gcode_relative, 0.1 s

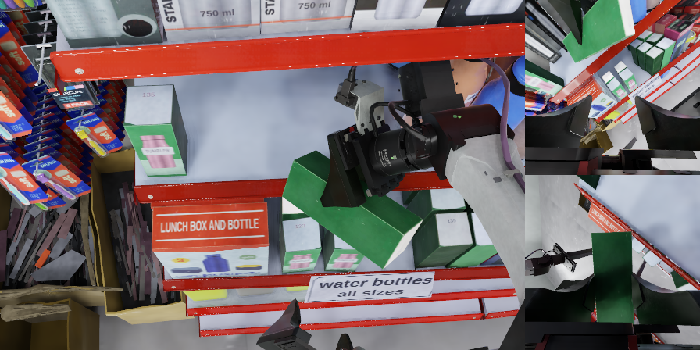R 289 -109 130, 20 64 -74, 47 -73 -50, 58. L 108 -57 93, 85 -48 -22, -53 -75 -39, 86. Camera 18 32 884, 38 -4 -93, -11 -99 0

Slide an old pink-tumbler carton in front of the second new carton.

T1 G91 G1 X-3.7 Y-0.4 Z-3.1 A0.4 B3.2 C-2.7 S22.2
T2 G91 G1 X-2.5 Y-0.4 Z9.4 A0.8 B-1.7 C-1.6 S86.7
